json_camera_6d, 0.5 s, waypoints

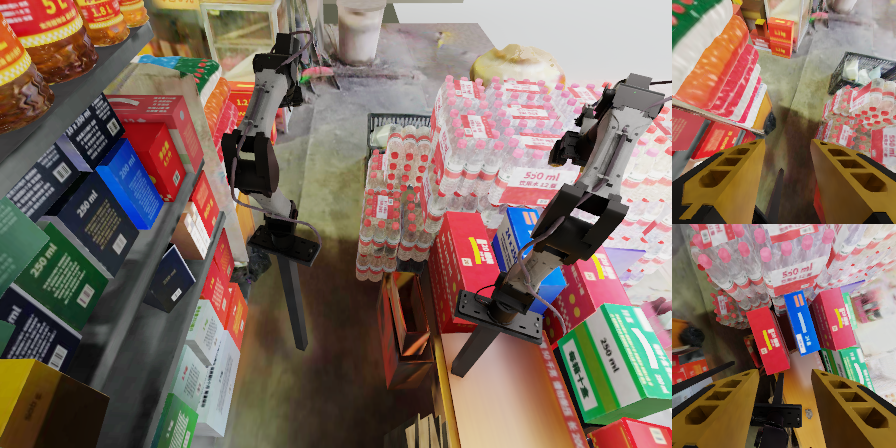R 557 -140 840, 15 26 95, 94 27 -22, 51. L -160 -353 1020, -20 -4 98, 96 -19 19, 44. Camera 1250, 0 -66 -75
{"right": {"position": [0.557, -0.140, 0.840], "rotation": [0.318, -0.926, 0.203, 0.936, 0.273, -0.221], "gripper": 0.051}, "left": {"position": [-0.160, -0.353, 1.020], "rotation": [-0.178, -0.981, -0.080, 0.963, -0.191, 0.189], "gripper": 0.044}}

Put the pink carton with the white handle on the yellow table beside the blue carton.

{"right": {"position": [0.557, -0.140, 0.840], "rotation": [0.318, -0.926, 0.203, 0.936, 0.273, -0.221], "gripper": 0.050}, "left": {"position": [-0.258, -0.363, 1.010], "rotation": [-0.341, -0.815, -0.468, 0.605, -0.572, 0.555], "gripper": 0.043}}
